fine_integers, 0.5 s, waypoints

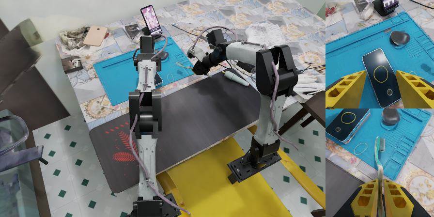R 484 -224 63, 48 29 -83, 57 -82 4, 8. L 591 -27 80, 60 -26 -75, -40 -92 -1, 60. Camera -71 226 826, 47 -24 -85, -43 -90 1
48401,-22409,6279,-27425,-8729,-8542,850,59096,-2691,7985,27595,-5760,10368,5963

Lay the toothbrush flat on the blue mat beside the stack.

54187,-20869,6883,-29474,-3060,-9293,0,55798,-597,14833,27288,-5436,11150,9396
